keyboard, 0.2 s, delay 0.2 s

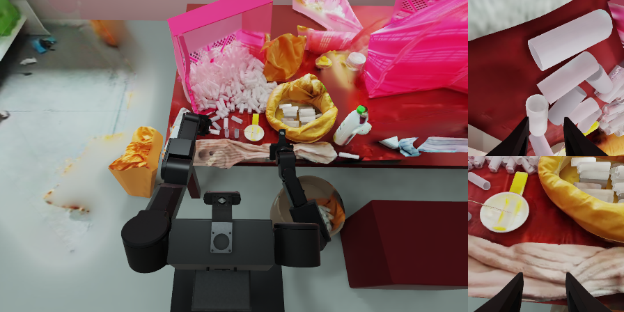R 205 1072 642, -5 65 76, 100 0 6, 38. L -122 1159 799, 40 85 35, 21 -46 86, 30. Camera 1198, 0 88 48, 100 0 0

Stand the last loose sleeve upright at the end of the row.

L> d1 f4 w1
